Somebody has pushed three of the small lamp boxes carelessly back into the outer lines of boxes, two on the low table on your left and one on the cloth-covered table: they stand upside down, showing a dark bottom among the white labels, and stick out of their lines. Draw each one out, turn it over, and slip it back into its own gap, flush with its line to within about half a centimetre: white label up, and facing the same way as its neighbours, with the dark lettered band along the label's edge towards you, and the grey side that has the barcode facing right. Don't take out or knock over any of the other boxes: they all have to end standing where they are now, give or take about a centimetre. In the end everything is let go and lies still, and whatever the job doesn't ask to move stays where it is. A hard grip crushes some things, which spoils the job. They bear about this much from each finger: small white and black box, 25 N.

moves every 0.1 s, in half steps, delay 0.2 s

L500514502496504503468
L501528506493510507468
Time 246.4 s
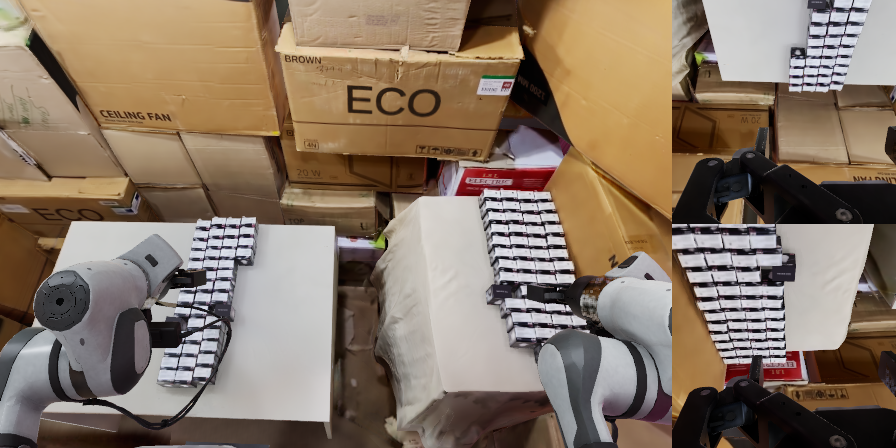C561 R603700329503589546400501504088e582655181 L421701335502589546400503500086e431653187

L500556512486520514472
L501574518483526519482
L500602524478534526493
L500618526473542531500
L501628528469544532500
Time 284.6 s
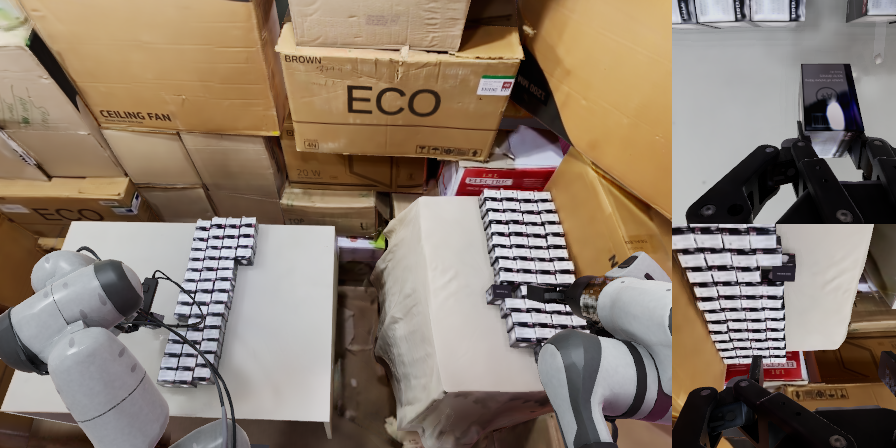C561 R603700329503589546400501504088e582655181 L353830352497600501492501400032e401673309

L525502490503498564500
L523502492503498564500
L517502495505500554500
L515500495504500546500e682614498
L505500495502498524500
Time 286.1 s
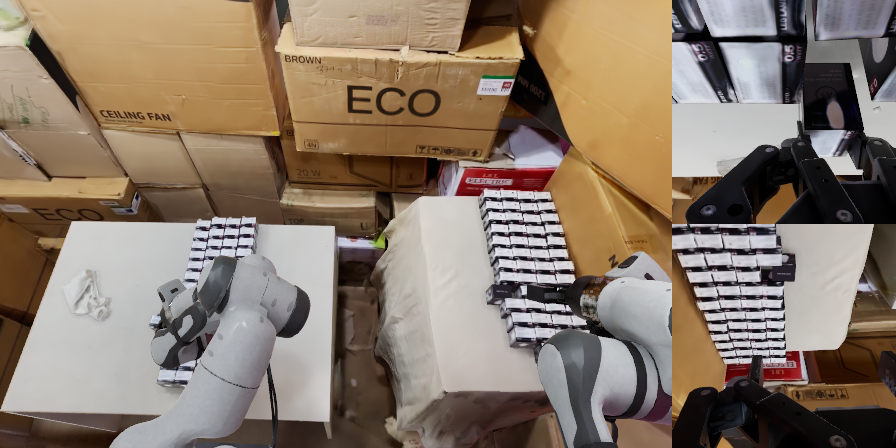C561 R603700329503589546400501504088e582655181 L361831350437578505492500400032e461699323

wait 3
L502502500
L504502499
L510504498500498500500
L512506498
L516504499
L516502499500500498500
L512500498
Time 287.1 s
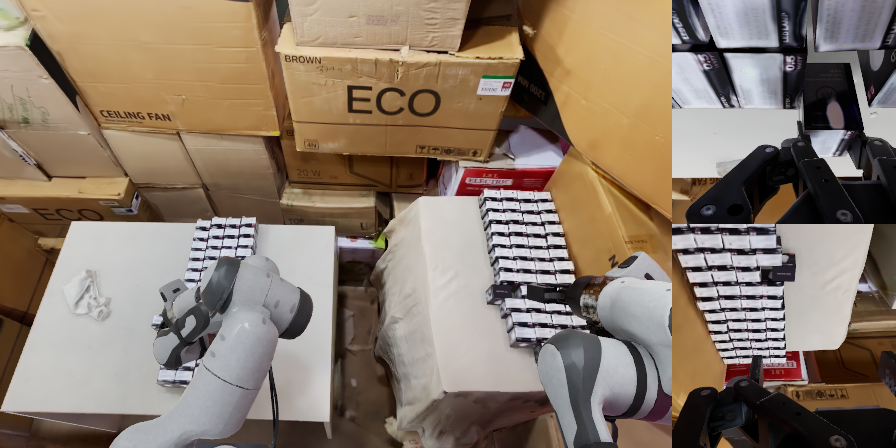C561 R603700329503589546400501504088e582655181 L364832350438578505493500400032e461698322

L512502498500498488500
L514504498499500480500
L512504500500500474500
L502504500500500486500
L504512499
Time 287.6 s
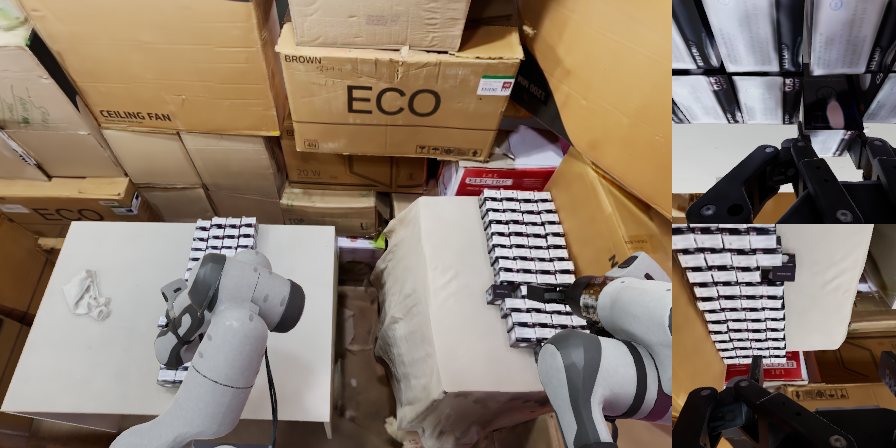C561 R603700329503589546400501504088e582655181 L367832350449586504494500400032e456692323

L510512500
L505506503
L494500503
L496500501
Le490496502
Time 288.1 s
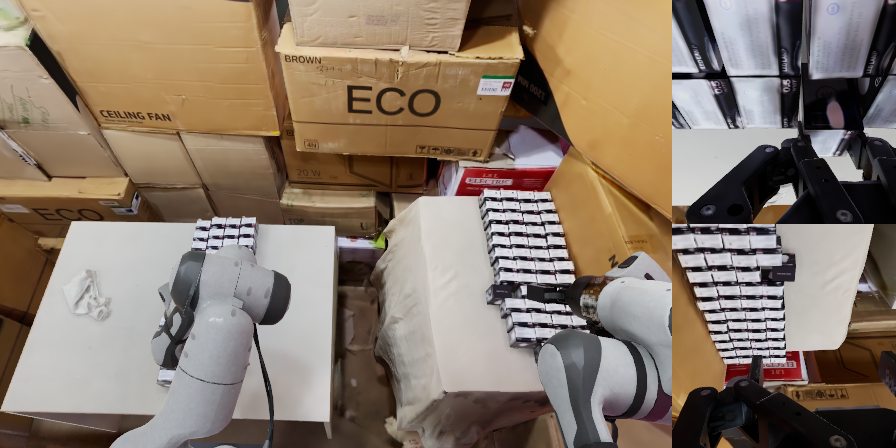C561 R603700329503589546400501504088e582655181 L367833350448586504494500400032e451689324

hold
hold
L496502503
L496500499500500498512e488498502
L502500500500500498512e492496501
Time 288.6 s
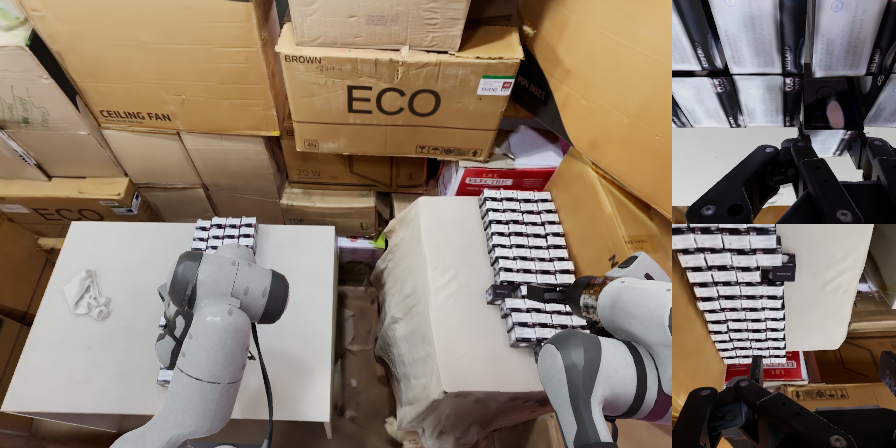C561 R603700329503589546400501504088e582655181 L367833350449586503494500400033e448688324

L502500502500500488510
L498500502498500478500
L490498502497502460500
L486496500497502448500
L488498502498502441500
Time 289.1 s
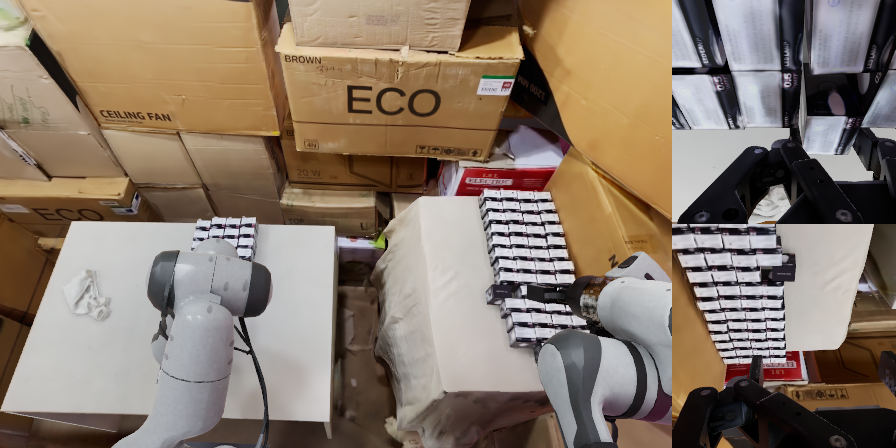C561 R603700329503589546400501504088e582655181 L368834350462593502494499400044e434682321

L490500504496502442500
L489516510497502446500
L484526511497502448500
L471536509499500447500
L467538510499500447500e396572463
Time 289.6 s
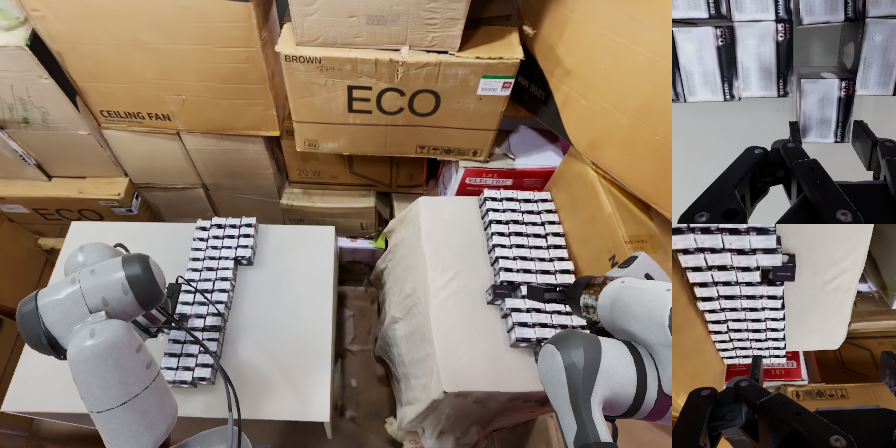C561 R603700329503589546400501504088e582655181 L364835349512599498493499400044e397674309

L474528513499500460500
L482520511499500472500
L496508511500502488500
L500502510
L501498504
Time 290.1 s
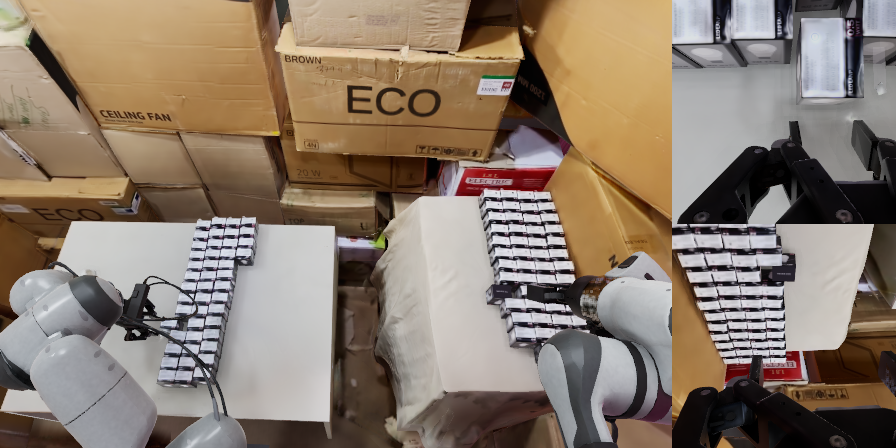C561 R603700329503589546400501504088e582655181 L359842350543590496493499400044e380685303

hold
hold
L498496500
hold
hold
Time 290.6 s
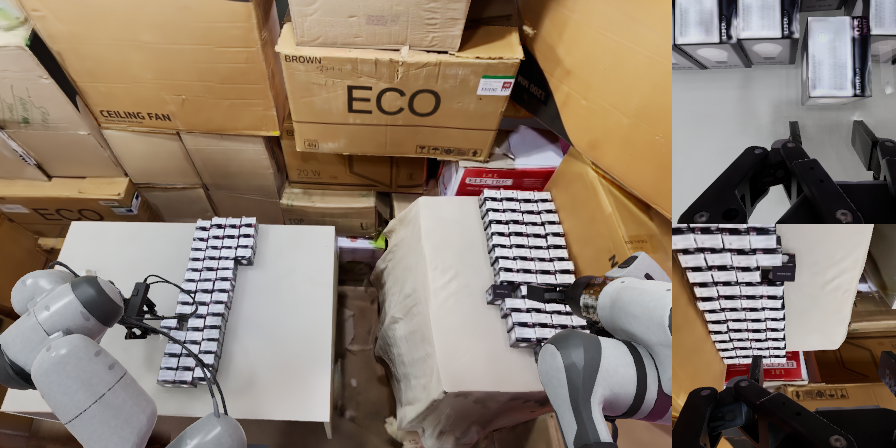C561 R603700329503589546400501504088e582655181 L359842350542591496493499400044e379686303

hold
hold
hold
L500500502500500500461
L500498502500500500461
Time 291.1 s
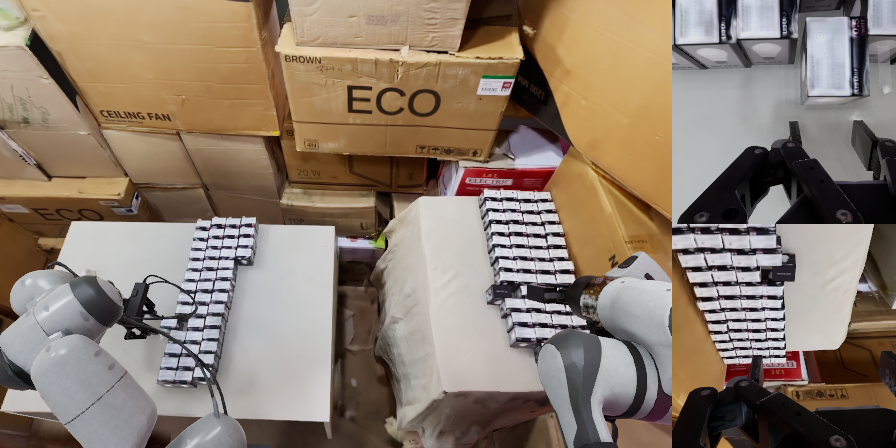C561 R603700329503589546400501504088e582655181 L359842350542591496493499400044e379686303

L508500501500500500464
L516500499500500500475
L528500497500500500486
L532500497
L532498497
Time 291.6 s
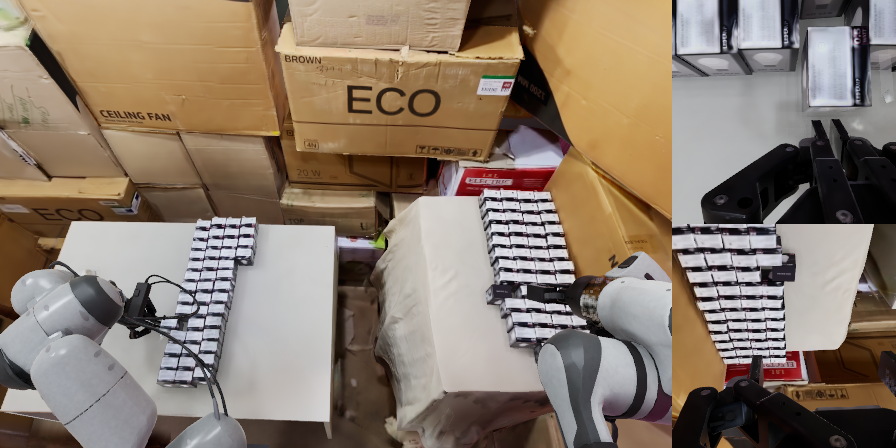C561 R603700329503589546400501504088e582655181 L362842350543590496492500400004e380685303

L530500497
L526500498
L524500498
L516498497
L512498498
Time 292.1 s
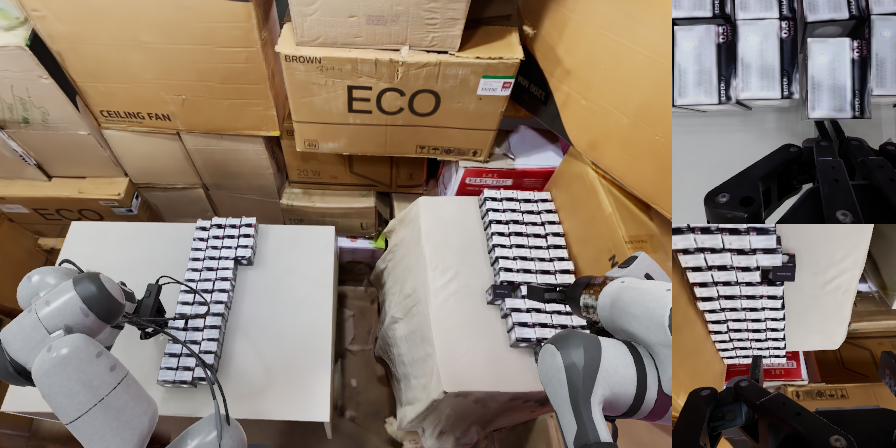C561 R603700329503589546400501504088e582655181 L369842349542590497492500400005e382683304

L504498499
hold
hold
hold
R499508504500508500469 L494496501
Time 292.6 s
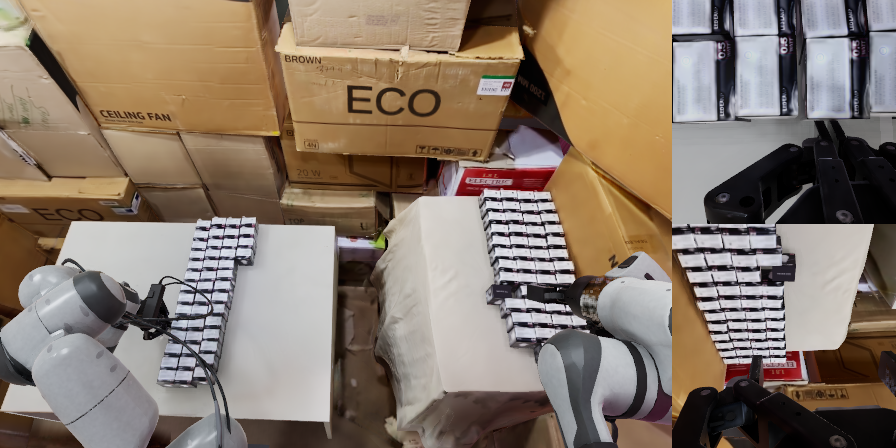C561 R603700329503589546400501504088e581654182 L370842349542591497492500400005e382682304

R499516508502516500469 L486490500
R499536520501530496471 L476464500500500502494
R500548526503540495480 L472440501501500504514
R498564537503556493489 L480410499499500508500
R496574539505566495500 L489400496500500510500
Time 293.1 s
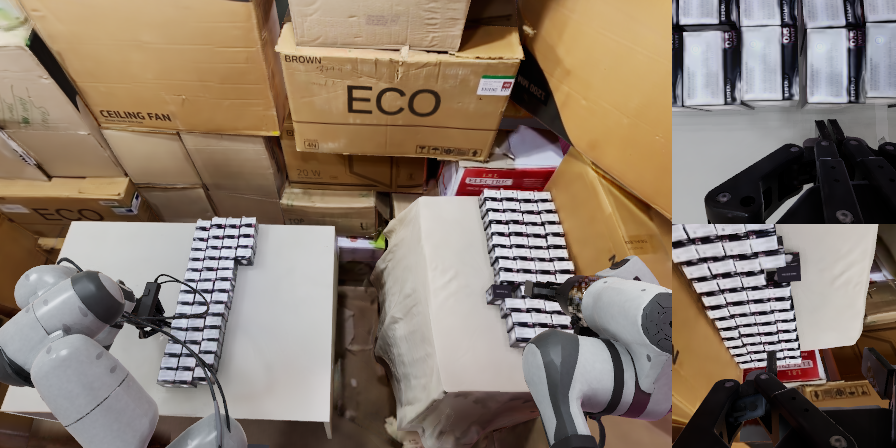C561 R603707333513588545403502524058e575651187 L366835350541591498493501400002e384677302

R493586546503570491500 L497422494500500510492
R494588548505572493500 L497448494499500506485
R494594552505574493500 L497486494499500504489
R496596551505574491500 L497498496
R495604554503570493500 L499502496
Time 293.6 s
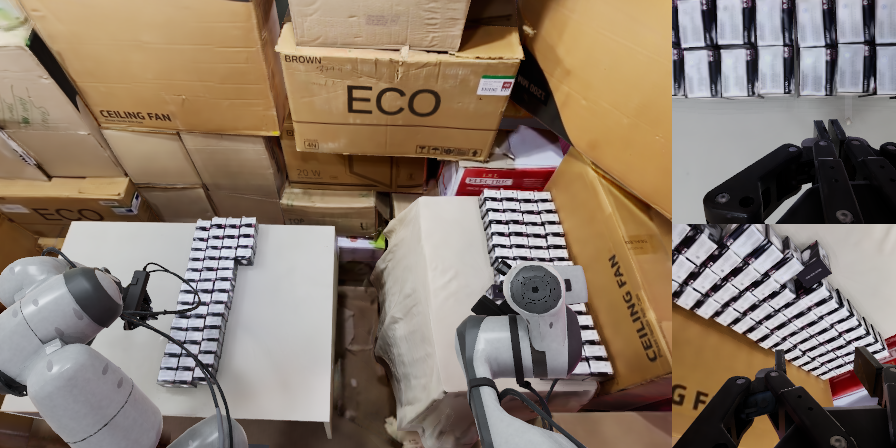C561 R602729343542585531438503579056e558641211 L364818350535594498493501400004e390663298

R493600552503564493500
R496562535501538496500
R495558531501532496500
R494568525503536495500
R492562528500528498500
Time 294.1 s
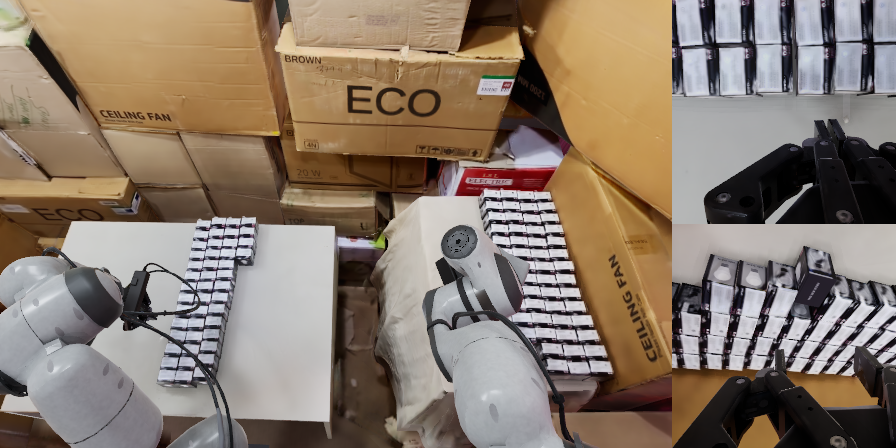C561 R601750353555583509482502598056e549637246 L364818350534594498493500400005e390663298

R500544526500520500500
R492546515502520498500
R490546514500514498500
R498530512500506498500
R497510507
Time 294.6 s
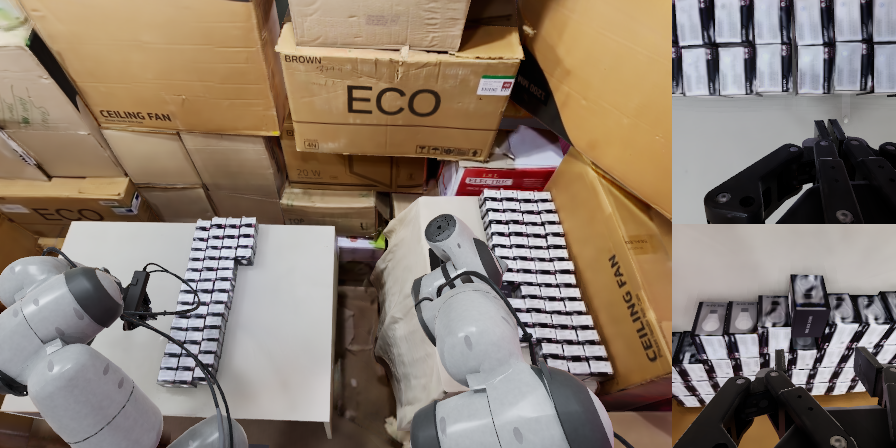C561 R600764358558581497503501600056e547640262 L364818350534594498493500400005e390663298

R500504502
hold
hold
R500510500500502498500 L500500500500500500540
R502520500499504494500 L500500500500500500540
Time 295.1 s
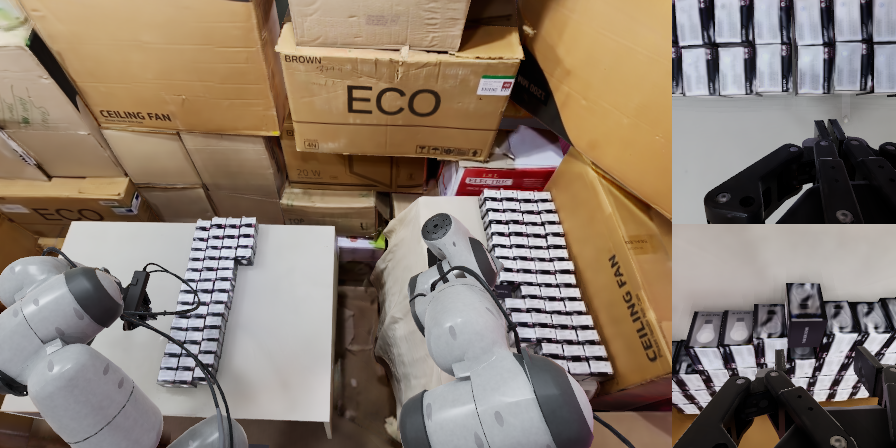C561 R600766358558582497504501600056e543645266 L364818350534594498493500400007e390663298

R504542501500504488500 L500500500500500500540
R502554502499506484500 L500500500500500500540
R504564501499506482500 L500500500500500500540
R505560503499506484500 L500500500500500500540
R511548502500504488500 L500500500500500500540
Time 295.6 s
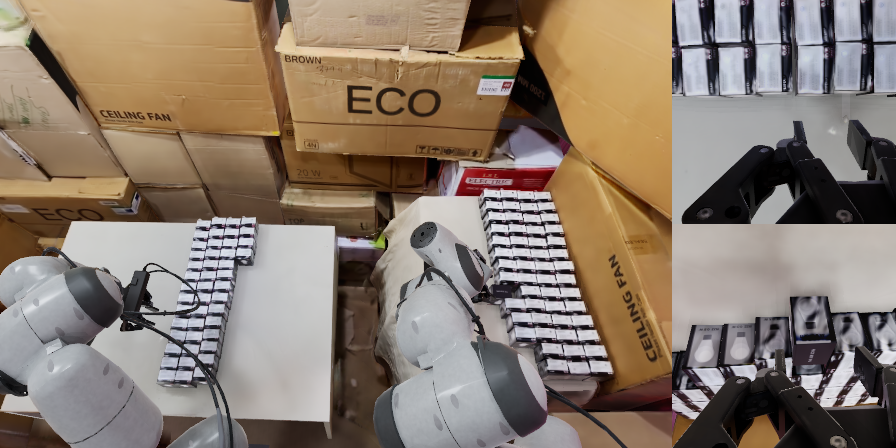C561 R601776358566575494508501600056e535652271 L364818350534594498493500400047e390663298

R514538502499502494500 L500500500500500500530
R518528501 L500500500500500500520
R520524501 L500500500500500500510
R516516501
R510512500
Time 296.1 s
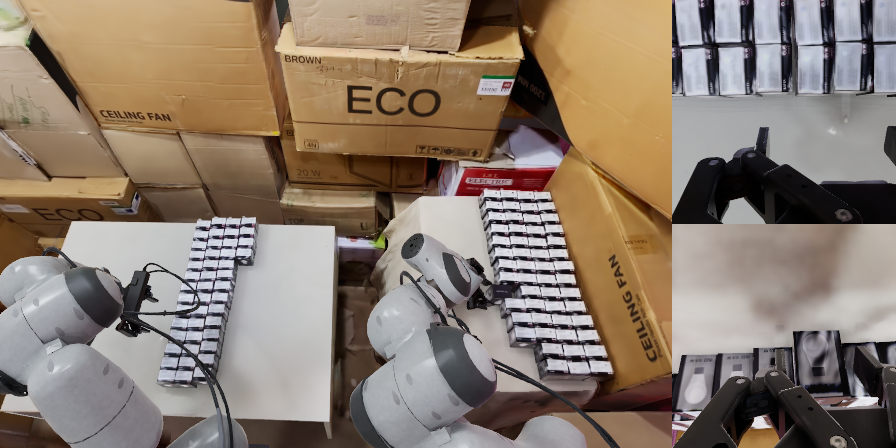C561 R605786358570571492510501599056e529663277 L364818350534594498493500400087e390663298

R504504499
R502502500
hold
hold
hold
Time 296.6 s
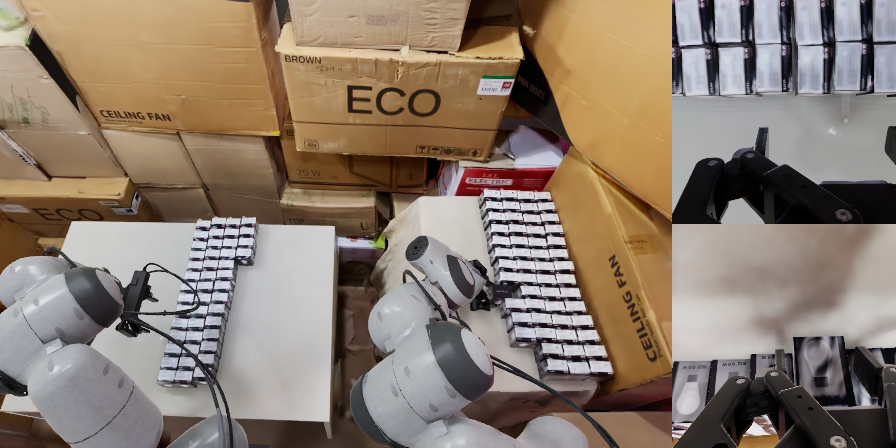C561 R606788358570571492510501599056e529664279 L364818350534594498493500400087e390663298

R496496501
R494494499
R490492500
R489490498
R493492497
R498494498
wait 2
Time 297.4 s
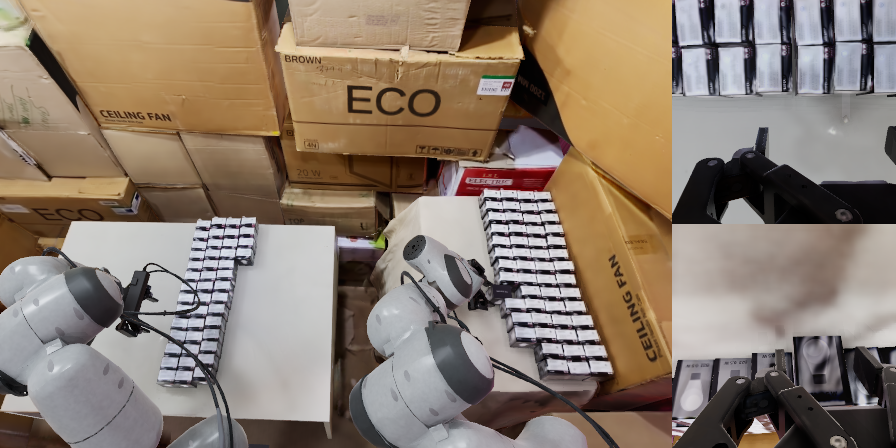C561 R605787358570571492510501599056e528664278 L364818350534594498493500400087e390663298

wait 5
R500500500502500500476
R500500500502500498476
R500500500500500500478
R502500502500500500488
hold
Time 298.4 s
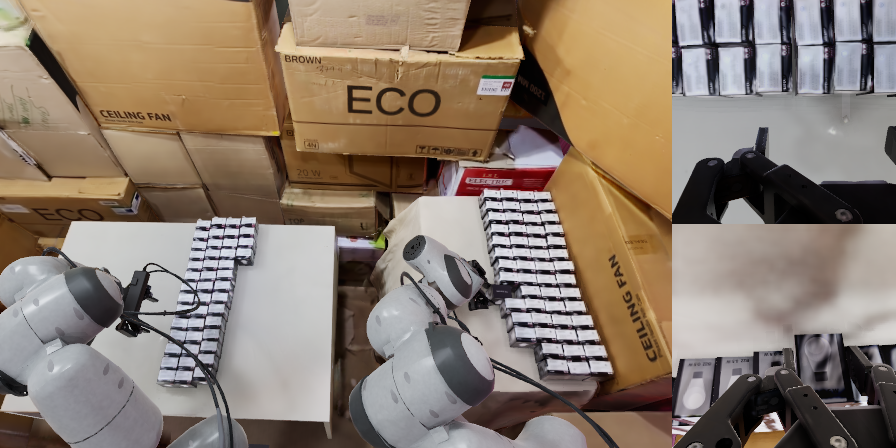C561 R604787357570571492510501599036e528664277 L364818350534594498493500400087e390663298

hold
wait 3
R500500500500500500506
R500502500500500500506
hold
hold
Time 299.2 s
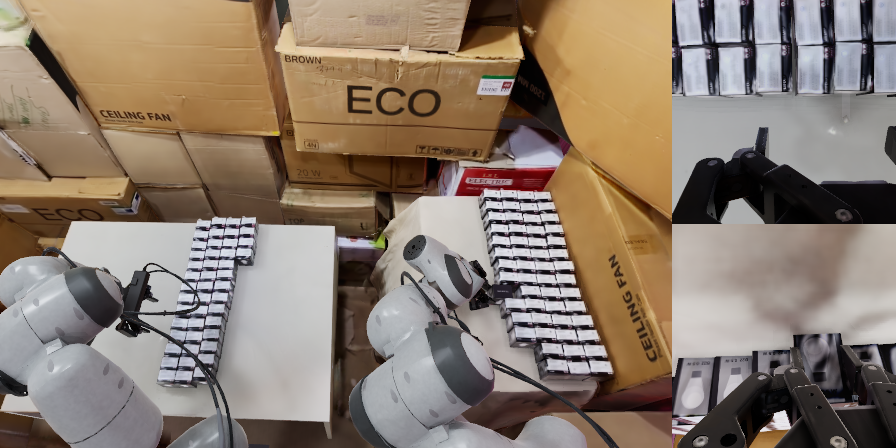C561 R605787357570571492510501599038e528664277 L364818350534594498493500400087e390663298

hold
hold
R500500500500500500493
R500498500500500500493
R500498500500500500495
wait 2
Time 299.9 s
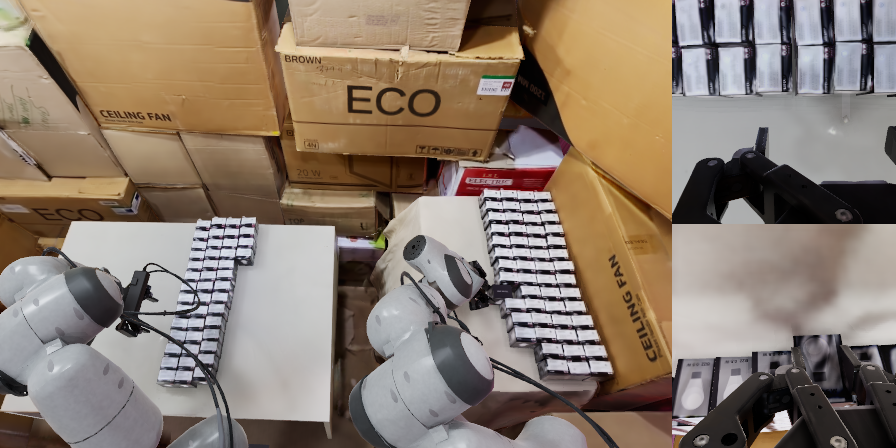C561 R605787358570571492510501599032e528664277 L364818350534594498493500400087e390663298

hold
hold
hold
R500500498500500500506
R500500498500500500506
R500500500500500500505
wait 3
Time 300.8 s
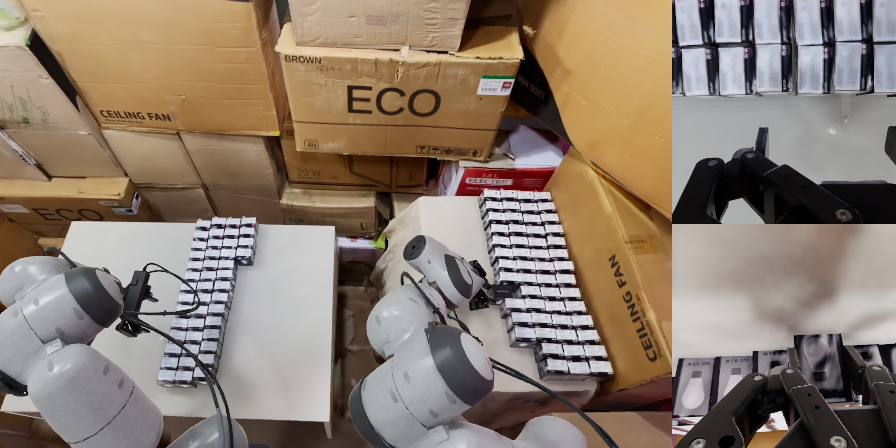C561 R605786357570571492510501599037e528664277 L364818350534594498493500400087e390663298

R498500500500500500493
R498500500500500500493
R500500500500500500495
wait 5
R494498499
R490496500
R474490502500500502500
R462486502501500504500
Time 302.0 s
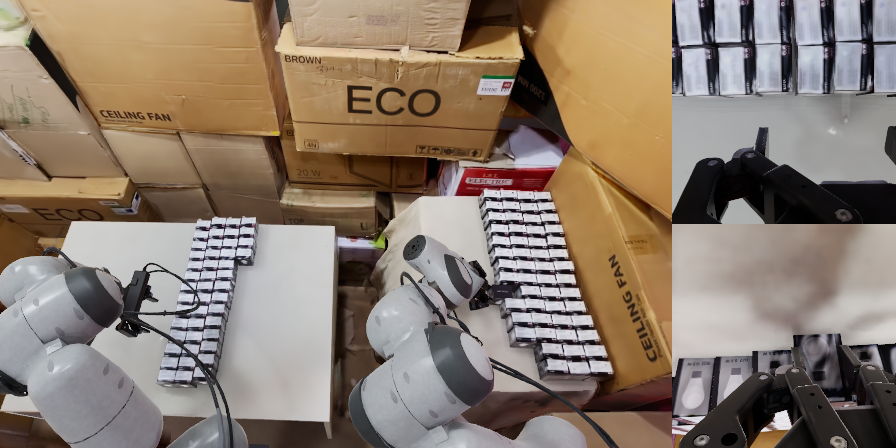C561 R604786357570571492510501599032e529662276 L364818350534594498493500400087e390663298

R456478503501500520500
R460476501502500534500
R472472501503498552500
R478474502506498558500
R480480501506498562500
